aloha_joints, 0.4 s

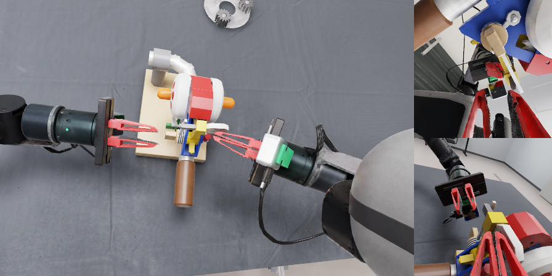R joints 7 145 -33 -99 -52 43, 306 46 242, 45 88 -19, 86 -37 34, 0. L joints -7 127 -82 -89 59 -24, 326 159 198, -18 -97 13, 86 -9 51, 17. Camera 153 198 700, 31 -25 -92, -10 -97 24
[-0.118, 2.209, -1.427, -1.561, 1.027, -0.416, 0.19, 0.115, 2.530, -0.574, -1.727, -0.902, 0.752, 0.00]

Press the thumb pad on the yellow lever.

[-0.118, 2.209, -1.427, -1.561, 1.027, -0.416, 0.19, 0.134, 2.522, -0.588, -1.723, -0.895, 0.766, 0.00]
